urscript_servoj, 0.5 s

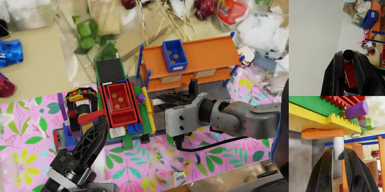R joints -49 -39 75 -13 2 32 -7, 286 11 83, 61 57 -55, 70 -5 72, 13. L joints 21 58 11 -7 47 -53 35, 209 157 211, 66 -74 13, -1 -18 -98, 12. Camera 20 194 715, 40 -21 -89, -28 -95 10
servoj([-0.8518, -0.6817, 1.3095, -0.2346, 0.0323, 0.5566, -0.1143]) # right
rq_move(216) # right
servoj([0.3610, 1.0102, 0.1891, -0.1171, 0.8269, -0.9223, 0.6084]) # left
rq_move(216) # left

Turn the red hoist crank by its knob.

servoj([-0.8527, -0.6164, 1.3247, -0.0475, 0.0238, 0.4425, -0.1180]) # right
rq_move(229) # right
rq_move(231) # left
